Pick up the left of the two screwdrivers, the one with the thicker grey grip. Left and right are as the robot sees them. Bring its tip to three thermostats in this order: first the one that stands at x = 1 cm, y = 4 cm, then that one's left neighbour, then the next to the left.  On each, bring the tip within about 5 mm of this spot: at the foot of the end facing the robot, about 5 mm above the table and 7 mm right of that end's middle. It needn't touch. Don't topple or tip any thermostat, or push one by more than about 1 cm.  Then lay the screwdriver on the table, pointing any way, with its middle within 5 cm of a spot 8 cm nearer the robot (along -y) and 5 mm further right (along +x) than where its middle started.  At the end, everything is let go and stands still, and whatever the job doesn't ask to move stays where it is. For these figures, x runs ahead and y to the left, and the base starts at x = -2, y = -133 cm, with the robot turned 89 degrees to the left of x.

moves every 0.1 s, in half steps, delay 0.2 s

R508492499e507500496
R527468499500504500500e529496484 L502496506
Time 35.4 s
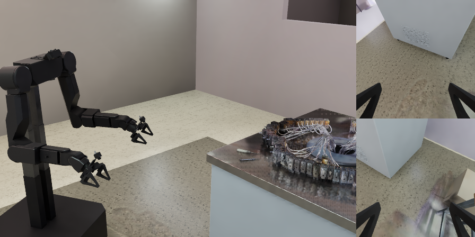C521 R414734657577552464467485407099e302711689 L457734788582554481469513406099e348711831

R559430501501510496500e559488468 L502496506
R589390508499510492500e589476450 L502496506
R595364515499510490500e602464439 L502496506
R589352521501510489500e607452435 L501498504
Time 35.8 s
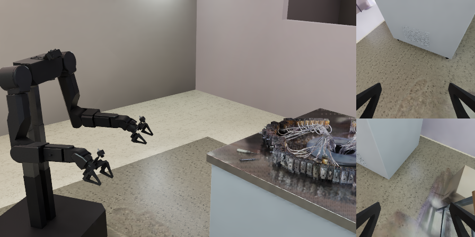C521 R424723656573554458457488410099e313707684 L457734788582554481469513406099e348711831

R578354531503508491500e606442438
R564362536506508492500e601436441
R549378539506506494500e590432447
R535400537506504494500e573436455
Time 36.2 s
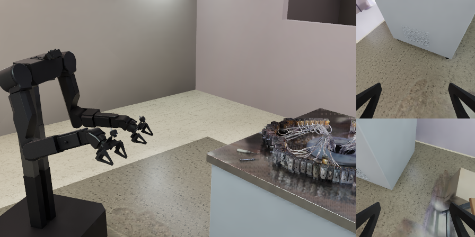C521 R436700660570554454448495415099e330699674 L457734788582554481469513406099e348711831

R522424529504502494500e554448467
R511454520501500497500e531468479
R504480511e511486490
R500492506
